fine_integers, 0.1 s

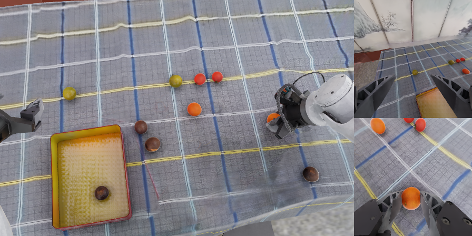R 430 -296 22, 29 29 -91, 71 -71 0, 34. L 460 301 239, 78 -21 -59, -27 -96 -1, 79. Camera 89 15 901, 40 -5 -92, -13 -99 0
42956,-29583,2156,-26966,-11207,-5862,3423,46009,30138,23875,26782,-3799,13646,7880

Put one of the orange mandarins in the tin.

43026,-27800,6391,-26892,-11206,-5953,3062,46009,30138,23875,26782,-3799,13646,7880
